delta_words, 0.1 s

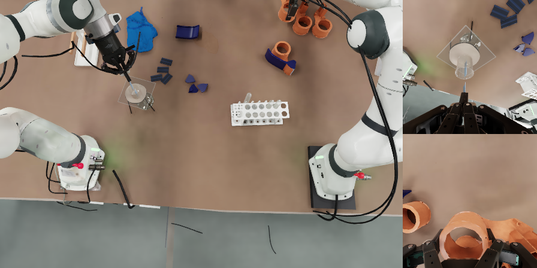R 390 1059 849, 0 100 -9, 6 9 99, 77. L -272 895 442, 30 81 -50, 86 0 51, 1. Camera 1154, -1 97 25, 100 1 0

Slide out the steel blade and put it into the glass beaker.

R down 8 tipaway 0 close 38 L left 2 down 8 near 2 tipaway 0 close 1
